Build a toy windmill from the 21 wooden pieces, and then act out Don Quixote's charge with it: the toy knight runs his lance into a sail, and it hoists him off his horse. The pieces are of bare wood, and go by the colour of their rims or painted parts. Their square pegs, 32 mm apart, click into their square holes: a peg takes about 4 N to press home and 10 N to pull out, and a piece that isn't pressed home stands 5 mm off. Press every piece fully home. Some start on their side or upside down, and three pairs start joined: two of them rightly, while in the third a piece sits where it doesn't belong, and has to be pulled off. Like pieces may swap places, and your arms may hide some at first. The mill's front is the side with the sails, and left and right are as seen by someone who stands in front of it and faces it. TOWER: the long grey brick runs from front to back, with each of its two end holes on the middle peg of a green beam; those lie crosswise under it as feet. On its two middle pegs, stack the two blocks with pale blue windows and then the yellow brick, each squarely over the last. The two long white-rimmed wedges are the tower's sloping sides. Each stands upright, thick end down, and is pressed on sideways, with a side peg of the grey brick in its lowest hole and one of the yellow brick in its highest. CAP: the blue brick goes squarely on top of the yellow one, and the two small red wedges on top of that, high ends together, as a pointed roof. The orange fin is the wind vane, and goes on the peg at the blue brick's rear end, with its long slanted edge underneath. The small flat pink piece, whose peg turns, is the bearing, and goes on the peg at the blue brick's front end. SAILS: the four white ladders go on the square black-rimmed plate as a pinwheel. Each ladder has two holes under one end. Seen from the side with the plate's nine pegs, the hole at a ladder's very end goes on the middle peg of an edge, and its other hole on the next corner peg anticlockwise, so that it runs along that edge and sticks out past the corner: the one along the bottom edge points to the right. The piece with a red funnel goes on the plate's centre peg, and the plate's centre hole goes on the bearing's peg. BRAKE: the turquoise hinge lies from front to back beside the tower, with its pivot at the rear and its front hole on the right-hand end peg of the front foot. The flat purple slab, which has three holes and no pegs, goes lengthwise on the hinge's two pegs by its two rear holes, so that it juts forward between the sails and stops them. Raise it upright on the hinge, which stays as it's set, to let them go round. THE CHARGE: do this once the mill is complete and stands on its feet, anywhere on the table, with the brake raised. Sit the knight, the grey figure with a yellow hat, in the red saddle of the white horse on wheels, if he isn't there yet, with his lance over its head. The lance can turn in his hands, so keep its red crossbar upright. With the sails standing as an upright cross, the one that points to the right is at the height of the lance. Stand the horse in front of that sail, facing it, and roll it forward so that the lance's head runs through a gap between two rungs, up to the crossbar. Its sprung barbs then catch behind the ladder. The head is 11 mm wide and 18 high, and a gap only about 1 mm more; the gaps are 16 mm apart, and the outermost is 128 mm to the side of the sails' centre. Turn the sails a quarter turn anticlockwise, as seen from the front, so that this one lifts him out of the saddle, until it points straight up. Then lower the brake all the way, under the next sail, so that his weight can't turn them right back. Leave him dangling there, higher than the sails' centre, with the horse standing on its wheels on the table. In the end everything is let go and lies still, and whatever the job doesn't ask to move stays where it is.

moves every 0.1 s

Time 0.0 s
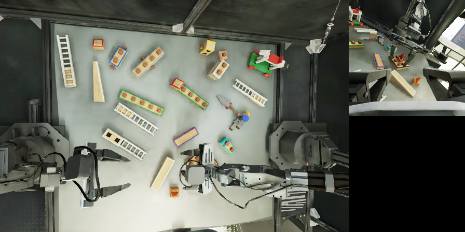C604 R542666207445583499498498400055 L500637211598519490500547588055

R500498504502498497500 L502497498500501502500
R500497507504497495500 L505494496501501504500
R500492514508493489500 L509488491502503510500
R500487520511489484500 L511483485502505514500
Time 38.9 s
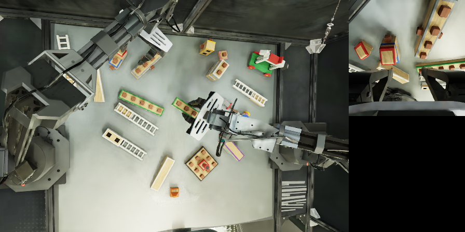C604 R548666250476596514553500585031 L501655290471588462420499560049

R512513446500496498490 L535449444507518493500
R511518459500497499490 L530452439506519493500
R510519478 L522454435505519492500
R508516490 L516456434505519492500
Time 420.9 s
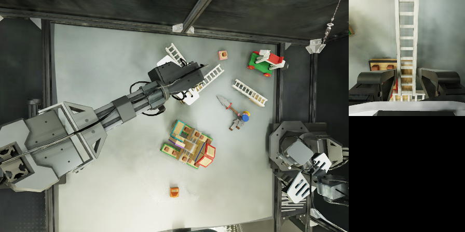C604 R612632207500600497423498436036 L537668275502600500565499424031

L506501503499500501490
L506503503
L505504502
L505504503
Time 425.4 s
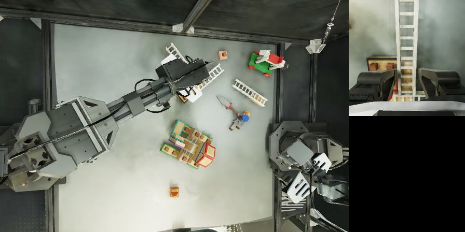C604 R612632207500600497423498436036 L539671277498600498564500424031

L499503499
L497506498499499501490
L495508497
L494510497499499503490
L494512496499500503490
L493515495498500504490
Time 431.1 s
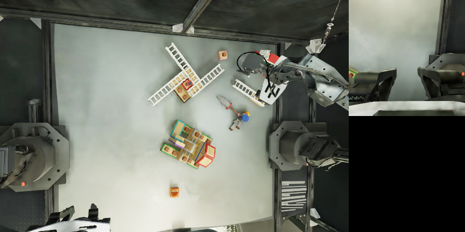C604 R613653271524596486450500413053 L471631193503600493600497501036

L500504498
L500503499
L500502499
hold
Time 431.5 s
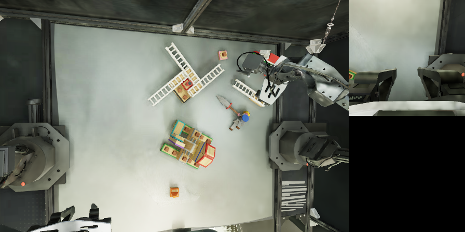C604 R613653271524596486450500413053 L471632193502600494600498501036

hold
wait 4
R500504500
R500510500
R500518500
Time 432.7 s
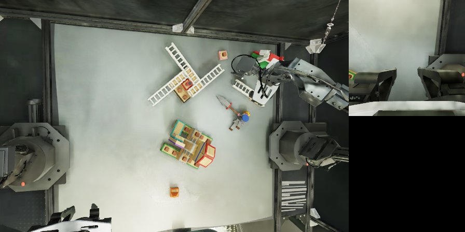C604 R612663271522597487451500413053 L472632193502600494600498501036

R508526496
R508524496
R508523496
R507520496
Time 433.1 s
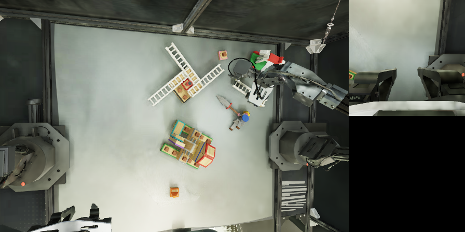C604 R614669270522597487451500413053 L472632193502600494600498501036

R506518496
R506514496
R506511497
R505507497
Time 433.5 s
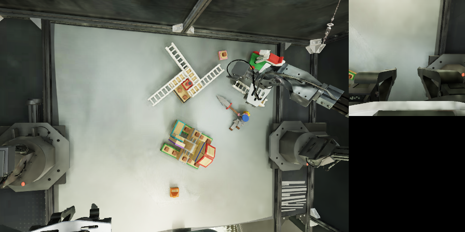C604 R614673270522597487451500413053 L472632193502600494600498501036

R505506497
R504505497
R504505497
R504505497
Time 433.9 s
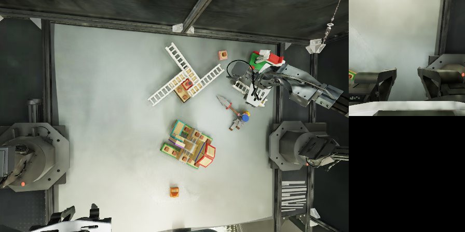C604 R615673269523597487451500413053 L472632193502600494600498501036

R503504498
R502502499
hold
hold
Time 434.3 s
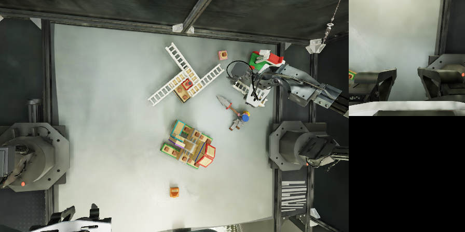C604 R615674269523596486451500413053 L472632193502600494600498501036

hold
hold
R500500500500500500460
R501500500500500500460
R500500500500500500460
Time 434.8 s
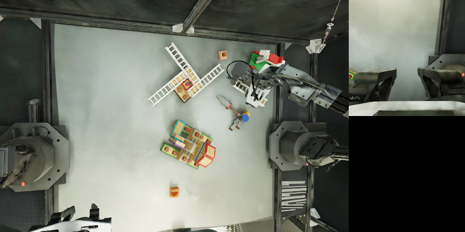C604 R615674269524596486450500413031 L472632193502600494600498501036

R499500500500500500470
R499500500500500500470
R500500500500500500470
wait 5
R500499500
R499497500
R499494500
R498491501500499501490
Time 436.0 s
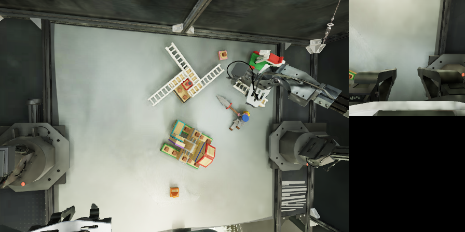C604 R616674269525596485450499413031 L472632193502600494600498501036

R492485503500491503490
R485479506500483505490
R472474508501469508490
R463471508501458510490
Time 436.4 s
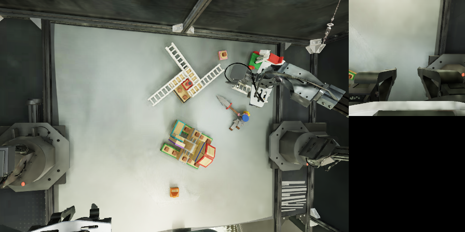C604 R612669270523597489474495404031 L472632193502600494600498501036

R455471506501448510490
R451471506501444510490
R449472503502442509490
R447473501502442509490
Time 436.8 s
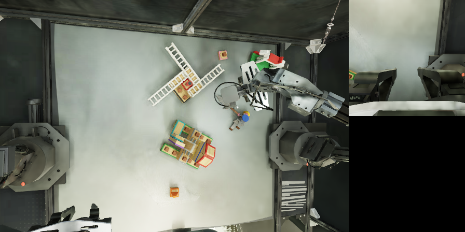C604 R597661271517599502542494410031 L472632193502600494600498501036

R446475498503442508490
R445477495504442507490
R444480490505442505490
R444482487506441504490
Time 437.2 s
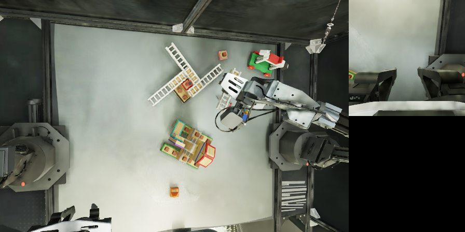C604 R580655270505599513592500461031 L472632193502600494600498501036

R444484483507442503490
R444485481508442503490
R447488477509445503490
R450491476509448502490
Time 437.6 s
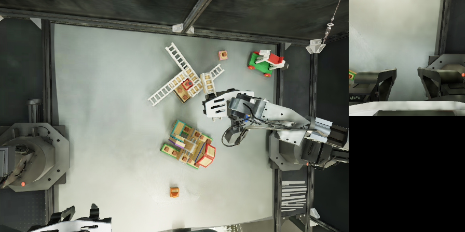C604 R563652263492598520595502531031 L472632193502600494600498501036

R461498479507459501490
R469502482506469501490
R481506489504482501490
R488507493502490501490
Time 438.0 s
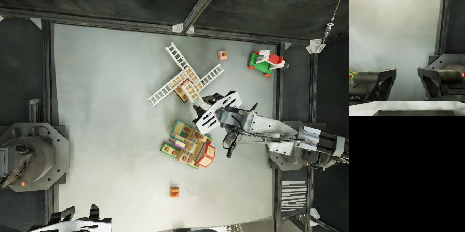C604 R554655258485597521580499560031 L472632193502600494600498501036

R494506495501495500490
R497505496
R498502496
R499500496
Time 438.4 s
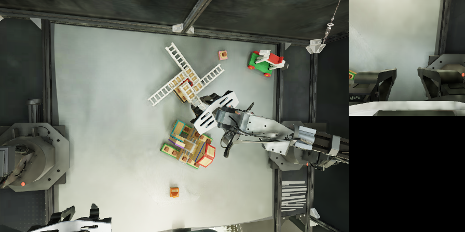C604 R553656258484596521579499562031 L472632193502600494600498501036

R499499496
R498499496
R498498496
R498498496
R499498497
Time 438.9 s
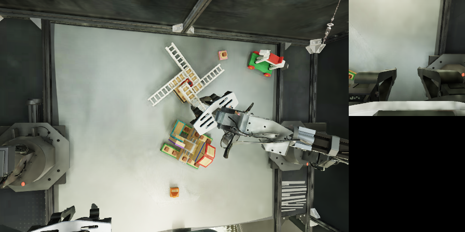C604 R553657258484596521578499562031 L472632193502600494600498501036

R499498498
R499498499
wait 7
R500501499
R500501499
R502506499
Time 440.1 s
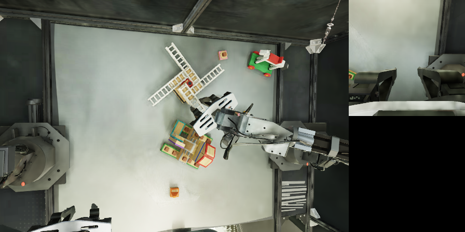C604 R553657257484596521577499563031 L472632193502600494600498501036

R503511499
R503514499
R503516498
R503519499
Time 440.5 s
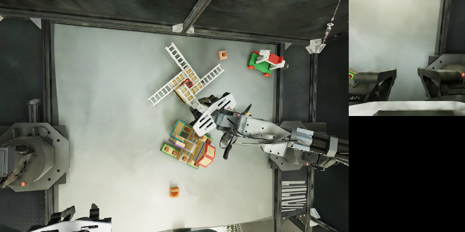C604 R553659257482596522577500564031 L472632193502600494600498501036

R503520499
R503520499
R504518500
R504515500
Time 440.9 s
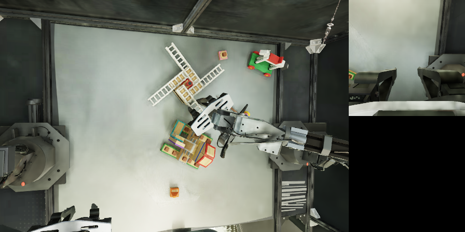C604 R553663257482596522577500564031 L472632193502600494600498501036

R503513500
R503511500
R504509501
R504508500
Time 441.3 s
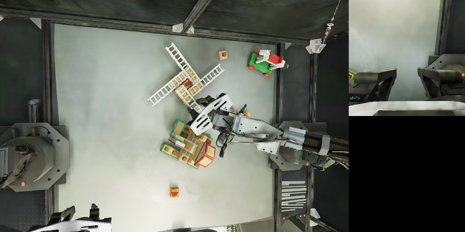C604 R553664257482596522577500564031 L472632193502600494600498501036

R504508500
R504508500
R503506500
R502504500
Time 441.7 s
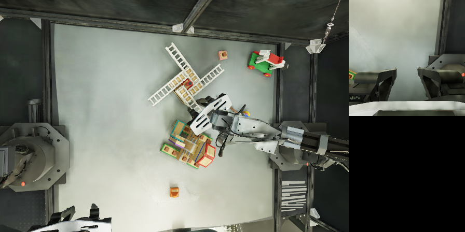C604 R554666257484596521577499564031 L472632193502600494600498501036

hold
hold
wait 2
R501500501499500501490
R500500502
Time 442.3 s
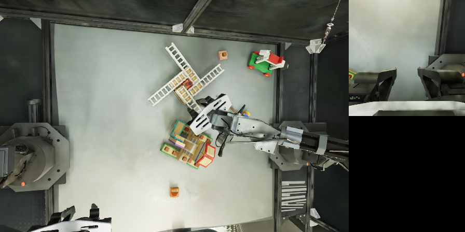C604 R554667256484596521577499563031 L472632193502600494600498501036

R500501503
R500500505
R500500506501499501490
R500501506
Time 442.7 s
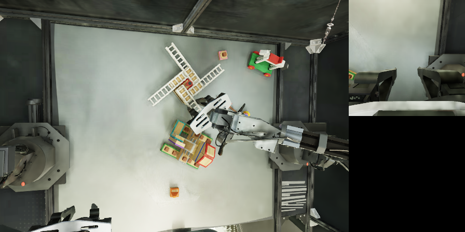C604 R553667257483596521577500564031 L472632193502600494600498501036

R500501505
R501501504
R500500504
R500500503
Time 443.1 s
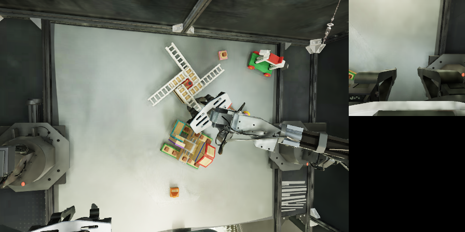C604 R553667258482596521577500564031 L472632193502600494600498501036

R500501502
R500500502
R500499503
R500500503
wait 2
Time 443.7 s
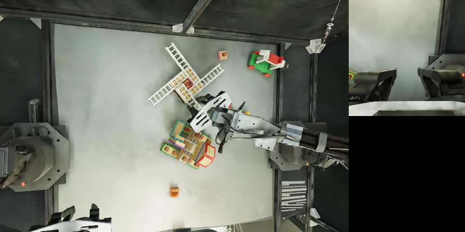C604 R554667258482596521577500564031 L472632193502600494600498501036

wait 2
R499499500
hold
R499500500
R499501500
R499502500
R499503500
R501504500
R501503499500500499490
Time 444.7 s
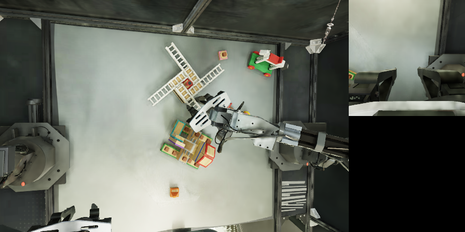C604 R553668259482596521577500564031 L472632193502600494600498501036

R502504500
R502505499
R501504499
R502502498
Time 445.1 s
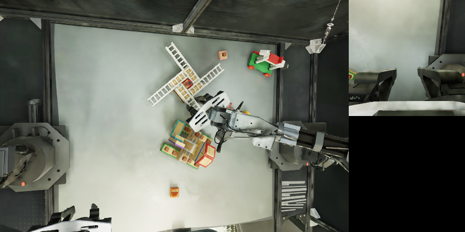C604 R553669259483596521577500564031 L472632193502600494600498501036

R501502498
R501501498
R501501499
R501502498
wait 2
R501501499
hold
R501501499499500499519
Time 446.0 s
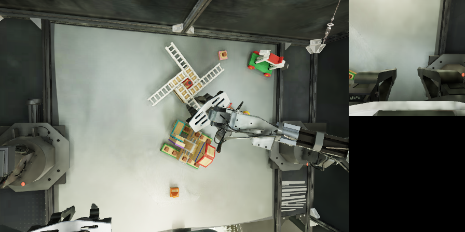C604 R553669259483596521577500564032 L472632193502600494600498501036

R501501499499500499519
R500500500500500499517
hold
R499499500
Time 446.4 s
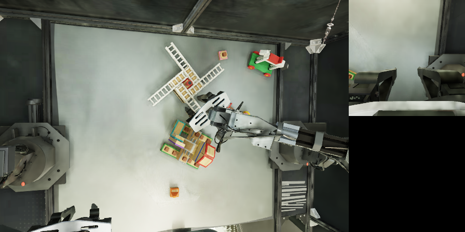C604 R554670258484596521577499564049 L472632193502600494600498501036

R498499500
R498499500
R498499501
R498498501
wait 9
R500498499
R501496500
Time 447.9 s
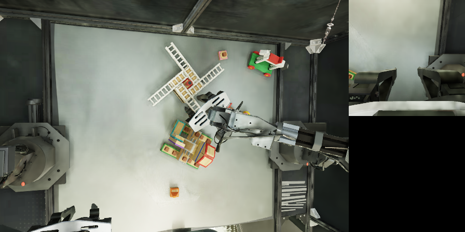C604 R554669259484596521577499564049 L472632193502600494600498501036

R502492498
R502487497
R500477498499501501500
R499470498499503502500
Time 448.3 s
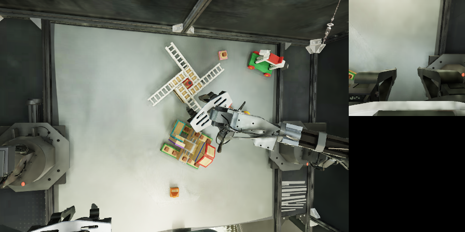C604 R555666258486597521578498563049 L472632193502600494600498501036

R494464502496511501460
R490461507494518500460
R487468514489529498464
R485480519486537496484
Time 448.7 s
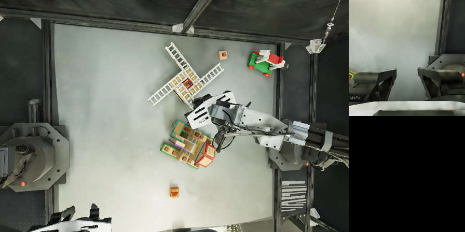C604 R550654260491598515591502542001 L472632193502600494600498501036

R487500522486538495500
R489515521487535495500
R493523515490524496500
R496524510493516498500
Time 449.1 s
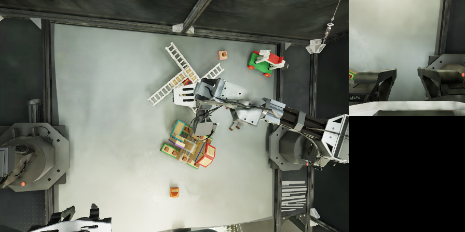C604 R546658266500600504600499507000 L472632193502600494600498501036

R498516505496509500500
R499508502498504501500
R500502503
hold
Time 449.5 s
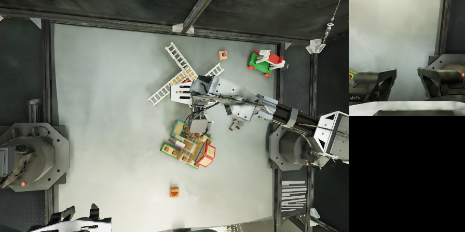C604 R546663266501600501600499501000 L472632193502600494600498501036

R502500502
R501499502
R501499502
R501499502
R500498501
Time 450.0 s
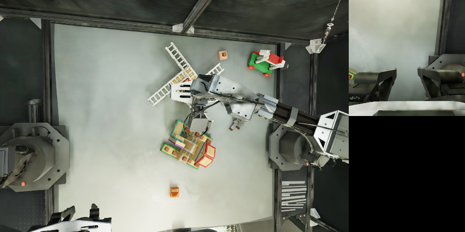C604 R546663267501600500600499500000 L472632193502600494600498501036

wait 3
R500500500
R500501500
R500503500
R501506500
R502508499
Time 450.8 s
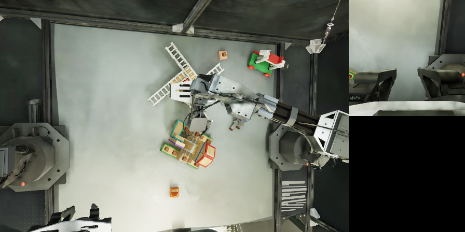C604 R545663267500600501600500500000 L472632193502600494600498501036

R503510499
R502509499
R502509499
R503509499
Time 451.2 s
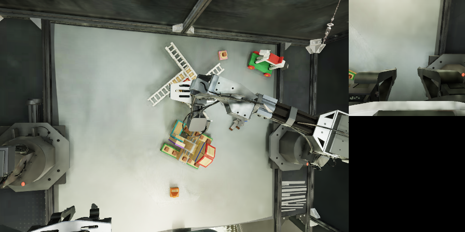C604 R545664267499600501600501500000 L472632193502600494600498501036

R503507499
R503507499
R503506499
R503506499
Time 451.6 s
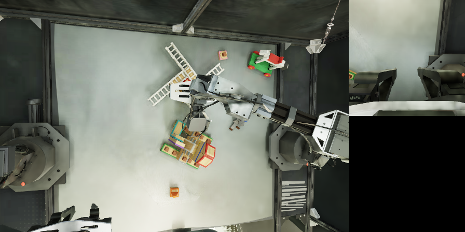C604 R546665267500600501600500500000 L472632193502600494600498501036

R502504499
R502503500
hold
hold
